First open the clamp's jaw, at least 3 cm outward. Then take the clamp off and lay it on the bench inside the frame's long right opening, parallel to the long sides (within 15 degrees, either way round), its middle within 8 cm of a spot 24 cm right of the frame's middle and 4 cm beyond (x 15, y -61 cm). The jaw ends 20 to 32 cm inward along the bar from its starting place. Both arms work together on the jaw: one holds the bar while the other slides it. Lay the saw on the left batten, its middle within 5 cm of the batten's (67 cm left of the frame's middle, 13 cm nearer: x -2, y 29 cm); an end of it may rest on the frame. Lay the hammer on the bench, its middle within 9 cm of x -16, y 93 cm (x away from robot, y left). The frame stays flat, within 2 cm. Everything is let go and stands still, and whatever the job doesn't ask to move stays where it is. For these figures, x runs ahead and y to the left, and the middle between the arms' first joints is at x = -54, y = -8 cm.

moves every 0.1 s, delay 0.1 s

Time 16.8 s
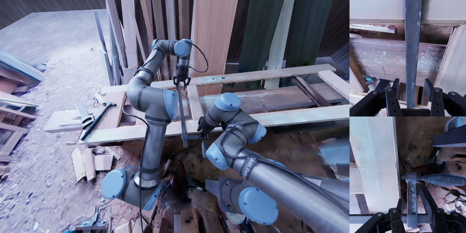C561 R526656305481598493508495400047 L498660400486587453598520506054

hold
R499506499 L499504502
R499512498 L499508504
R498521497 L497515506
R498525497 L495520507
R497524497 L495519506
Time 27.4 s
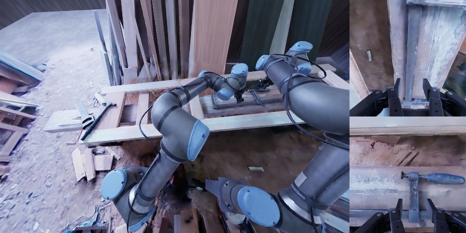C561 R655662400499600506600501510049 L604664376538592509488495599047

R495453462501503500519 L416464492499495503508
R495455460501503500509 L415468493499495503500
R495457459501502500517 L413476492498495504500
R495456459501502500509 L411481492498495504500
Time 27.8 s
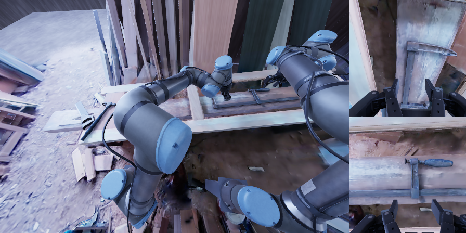C561 R654645387499600507600501507067 L574652372534594509482497598055

R495457460501502500516 L410489491498495504500
R495459461501503500508 L410494491499495503500
R497469470500502500511 L409497490499495503500
R497477478 L410498491499495503500
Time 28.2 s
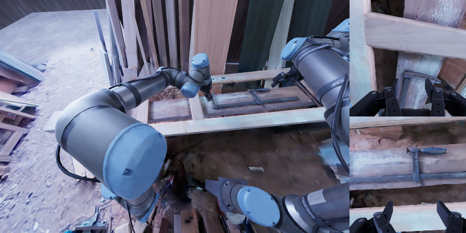C561 R652629372499600508600500504084 L541648369529595509476498597055

R499490490 L410499491498495503500
R499495495 L410499491498495503500
L409499491498495503500
L410499491498495504500
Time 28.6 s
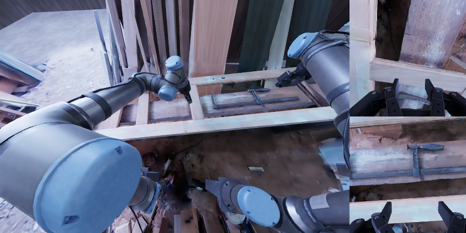C561 R652625368499600508600500504087 L509648365525597508470499595055

L410499491498495504500
L410499490498495504500
L409499490499494503500
L409500490499494503500
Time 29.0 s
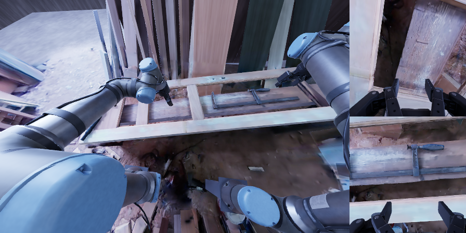C561 R652625368499600508600500504087 L476648362520598507464500593055

L409500490499495503500
L410500490498495503500
L410499490498495504500
L410500490498495504500
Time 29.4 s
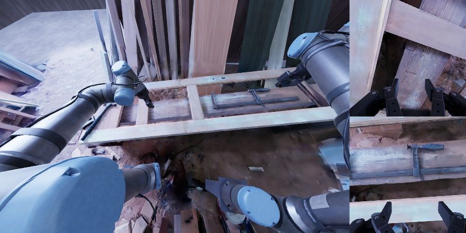C561 R652625368499600508600500504087 L444648358516599507458500591055

L410499490498495504500
L410500490498495503500
L410500490498495503500
L410499491498495503500
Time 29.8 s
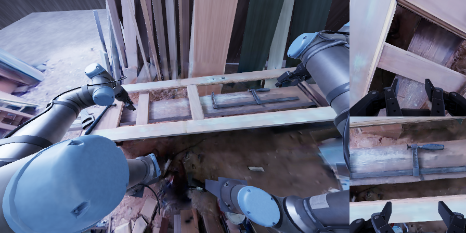C561 R652625368499600508600500503087 L411648354511599505452501588055

L410500491498495503500
L409500491498495503500
L410501491498495503500
L410500490498495504500
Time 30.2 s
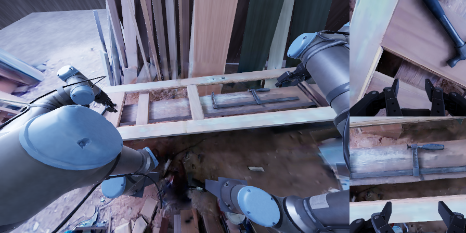C561 R652625368499600508600500503087 L378648351507600504446501584055

L410500490498495504500
L410500491498495504500
L413507492498495503500
L418513492498495503500
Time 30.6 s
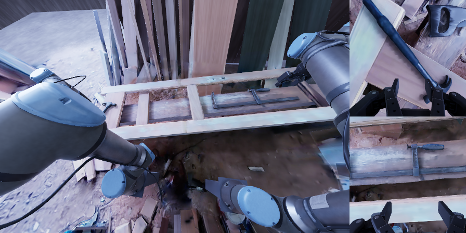C561 R652625368499600508600500503087 L346648347502600501441500581055

L427523492499497502500
L435528493
L445535494
L450536495
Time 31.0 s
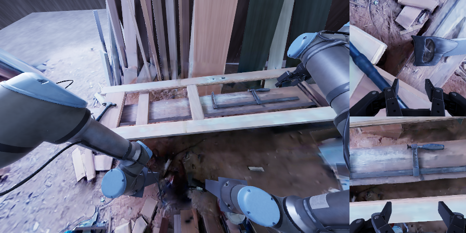C561 R652625368499600508600500503087 L320656344500600500438500579055

L464530496
L474521497
L489510499
L495504500
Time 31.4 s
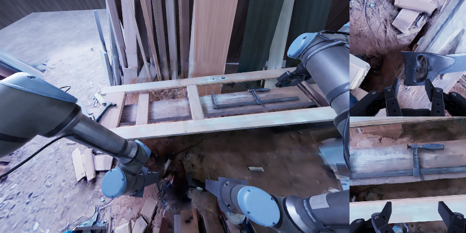C561 R652625368499600508600500503087 L308666343500600500438500579055

hold
hold
L501507499
L501515497
L503530495
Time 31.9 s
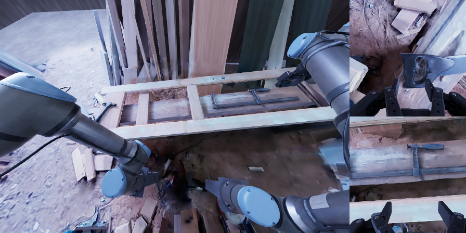C561 R652625368499600508600500503087 L307668343500600500438500579055

L503538494500499499500
L502537496
L501530498
L500523499
